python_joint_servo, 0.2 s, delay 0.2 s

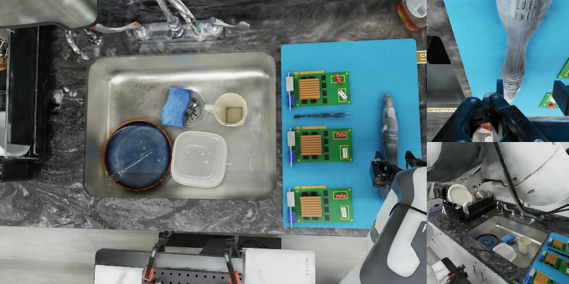R joints -46 25 -5 -112 61 144 -102, 478 -487 68, 58 3 -82, -3 100 2, 60. Camera 444 -185 865, 8 13 -99, 2 -99 -13
arm.servo_j([-0.808, 0.445, -0.091, -1.959, 1.057, 2.519, -1.781])
arm.gripper.move(0.060)

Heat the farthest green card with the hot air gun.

arm.servo_j([-0.801, 0.557, -0.069, -1.871, 1.086, 2.567, -1.801])
